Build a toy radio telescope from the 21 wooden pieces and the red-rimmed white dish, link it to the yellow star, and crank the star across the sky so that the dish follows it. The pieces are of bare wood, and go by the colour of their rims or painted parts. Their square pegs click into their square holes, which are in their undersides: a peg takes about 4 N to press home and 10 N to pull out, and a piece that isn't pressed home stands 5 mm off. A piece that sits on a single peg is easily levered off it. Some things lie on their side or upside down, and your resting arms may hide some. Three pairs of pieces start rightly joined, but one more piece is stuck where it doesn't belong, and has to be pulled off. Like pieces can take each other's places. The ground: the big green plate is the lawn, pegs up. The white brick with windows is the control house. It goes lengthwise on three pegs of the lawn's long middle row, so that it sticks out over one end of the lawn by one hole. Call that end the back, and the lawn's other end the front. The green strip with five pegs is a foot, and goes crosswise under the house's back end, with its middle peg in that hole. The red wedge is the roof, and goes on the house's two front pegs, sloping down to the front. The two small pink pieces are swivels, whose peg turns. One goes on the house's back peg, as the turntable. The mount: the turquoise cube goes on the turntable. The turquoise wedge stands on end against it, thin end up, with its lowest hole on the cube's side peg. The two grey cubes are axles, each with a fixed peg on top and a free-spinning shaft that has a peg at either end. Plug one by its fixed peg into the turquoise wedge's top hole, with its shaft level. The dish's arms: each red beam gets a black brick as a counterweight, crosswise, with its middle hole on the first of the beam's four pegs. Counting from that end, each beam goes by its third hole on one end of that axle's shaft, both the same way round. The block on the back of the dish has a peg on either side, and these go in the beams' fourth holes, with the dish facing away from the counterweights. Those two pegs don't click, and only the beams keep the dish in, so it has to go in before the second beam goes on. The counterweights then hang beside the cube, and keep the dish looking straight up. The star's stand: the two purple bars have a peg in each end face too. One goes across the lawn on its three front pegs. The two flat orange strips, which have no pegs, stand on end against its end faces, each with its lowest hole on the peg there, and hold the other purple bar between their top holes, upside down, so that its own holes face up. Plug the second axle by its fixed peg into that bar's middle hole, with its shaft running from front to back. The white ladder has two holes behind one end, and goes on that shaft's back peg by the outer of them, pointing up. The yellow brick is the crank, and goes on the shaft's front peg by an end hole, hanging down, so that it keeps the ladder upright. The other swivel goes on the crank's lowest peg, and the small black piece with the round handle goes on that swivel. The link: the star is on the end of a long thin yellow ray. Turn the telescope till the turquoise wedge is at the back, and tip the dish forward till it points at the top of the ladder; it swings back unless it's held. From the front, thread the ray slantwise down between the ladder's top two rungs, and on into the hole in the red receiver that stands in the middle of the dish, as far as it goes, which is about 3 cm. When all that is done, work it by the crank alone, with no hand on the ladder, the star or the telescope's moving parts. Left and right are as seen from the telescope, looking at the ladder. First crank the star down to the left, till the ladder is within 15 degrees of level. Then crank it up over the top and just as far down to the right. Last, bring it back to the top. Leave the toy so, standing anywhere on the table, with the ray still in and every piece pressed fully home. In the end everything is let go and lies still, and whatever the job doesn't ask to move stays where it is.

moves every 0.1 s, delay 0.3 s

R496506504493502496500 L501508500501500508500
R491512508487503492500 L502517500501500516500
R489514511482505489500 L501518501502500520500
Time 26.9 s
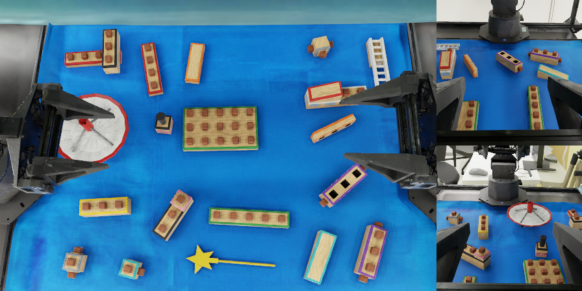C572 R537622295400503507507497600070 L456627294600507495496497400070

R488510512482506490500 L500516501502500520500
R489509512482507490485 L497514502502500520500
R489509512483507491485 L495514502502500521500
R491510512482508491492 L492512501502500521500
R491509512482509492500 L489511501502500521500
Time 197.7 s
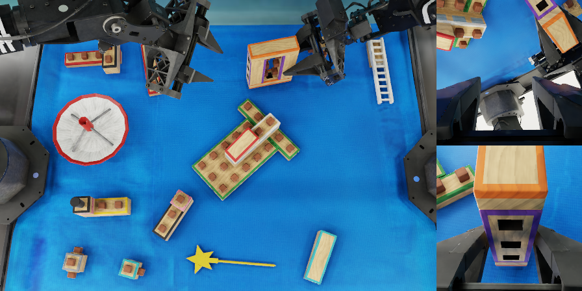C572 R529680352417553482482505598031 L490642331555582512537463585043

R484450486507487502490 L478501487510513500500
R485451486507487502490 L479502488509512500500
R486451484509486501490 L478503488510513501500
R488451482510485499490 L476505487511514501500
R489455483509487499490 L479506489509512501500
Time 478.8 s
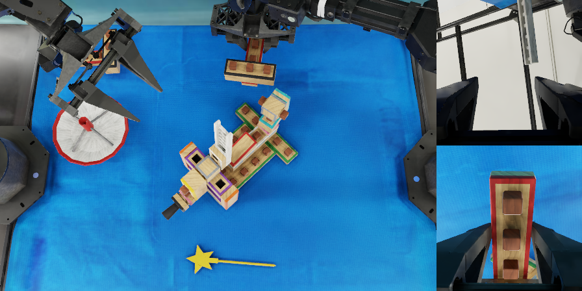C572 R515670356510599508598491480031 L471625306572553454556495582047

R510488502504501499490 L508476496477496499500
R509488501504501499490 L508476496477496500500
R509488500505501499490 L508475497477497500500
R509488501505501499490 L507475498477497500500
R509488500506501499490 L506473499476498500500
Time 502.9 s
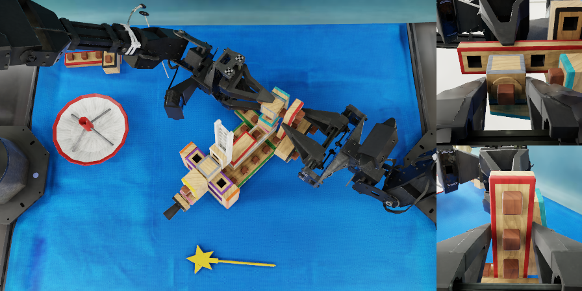C572 R526660315422501562562500578031 L518661319579500439501600501031

hold
hold
hold
R498499501
R496499502 L500498501
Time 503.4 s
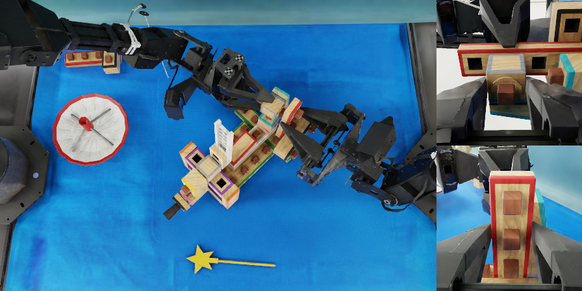C572 R525661316422501562562500578031 L518661319579500439501600501031

R497499502 L501499498
R498499502 L501499495500501500490
R498499502 L502498492
R498498503 L502498491
R498499503 L502498488500502499490
R498499503 L503498485500503499490
R498499504500501501490 L503498482500504499490
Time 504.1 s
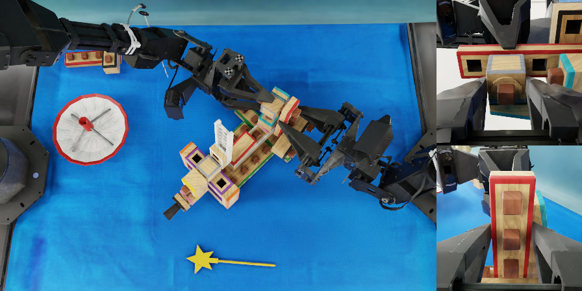C572 R525661316422501562562499578031 L518661319579500439500600501031

R499498504 L503497482500504499490
R499498504 L504498478500505499490
R499498505 L504498476500505499490
R499498506 L504498474500506499490
R499498506 L504498473500506499490
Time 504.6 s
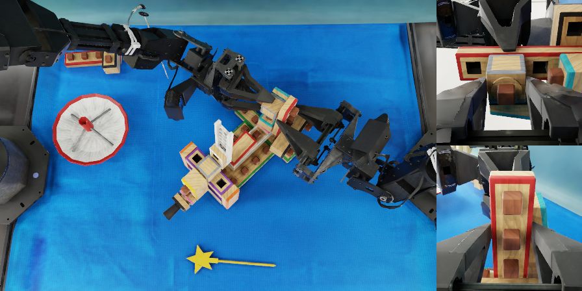C572 R524661317421501562562499579031 L518661318579500439500600501031

R500500500500500500490 L500500500500500500490
L500500500
L500500497
L500500497
L500501497500501500514
L500501497500501500514
L501500497500501500511
hold
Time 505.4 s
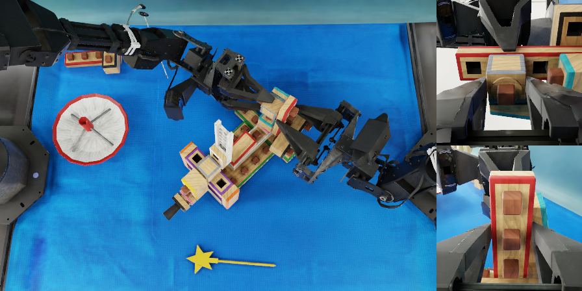C572 R524661317421501562562499579031 L518661318579500439500600500031

hold
L500499502
L500499502
L499499503
L497499505
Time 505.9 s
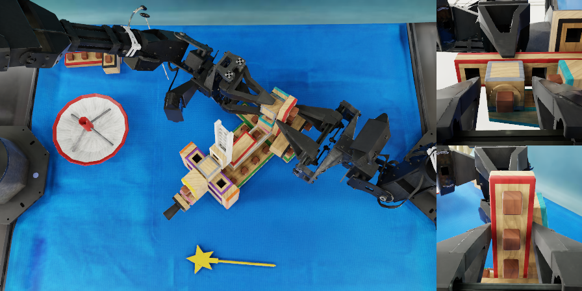C572 R524661317421501562562499579031 L517661317578500438500600500043

L493500508
L490500510
L486501514
L484499516
L481497517
L478497519
L481496513508500494500
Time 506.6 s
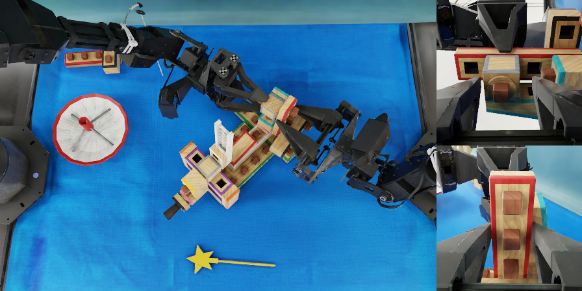C572 R524661317421501562562499579031 L514662320578500437499600499043

L486496507515501490500
L488496502519503488500
L489497500520503488500
L488496502519503488500
L488497502519503488500
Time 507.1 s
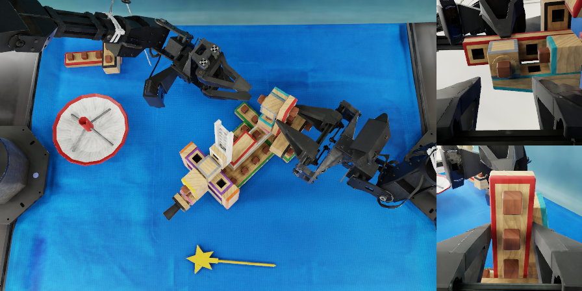C572 R524661317421501562562499579031 L507661324577502436511598516043

L488497502519503487500
L489497502519503487500
L488497501518504487500
L488498502518504487500
L488498502519504487500
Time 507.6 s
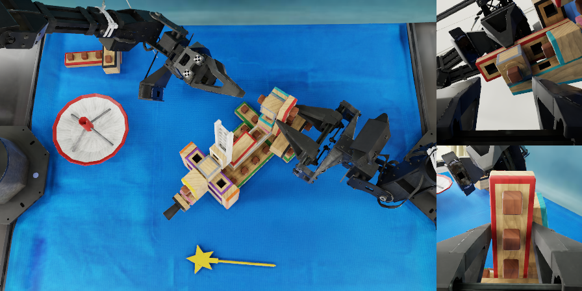C572 R524661317421501562562499579031 L503661324574506433529587539043

L488498502519504487500
L488498502518504487500
L487499502518505486500
L487498503518505486500
L487499503518505486500
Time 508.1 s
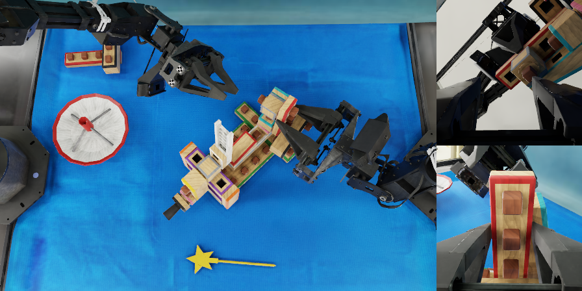C572 R524661317421501562562499579031 L498660324570511429550563559043

L487498503518505486500
L487499502518505486500
L487500502517505486500
L487500502517506486500
L487500502517506486500
